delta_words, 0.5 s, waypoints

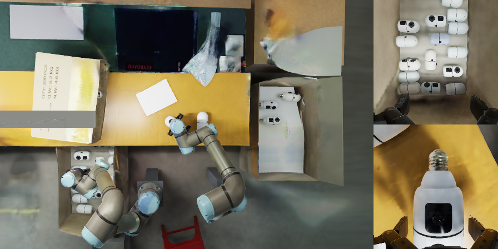R 93 2068 -86, 0 100 0, -50 0 -87, 87. L -486 2148 -376, 0 100 0, -100 0 0, 87. Camera 2660, 8 100 -4, 100 -8 0

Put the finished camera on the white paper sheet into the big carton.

R near 2 tipaway 0 close 58 L right 0 tipaway 0 close 1
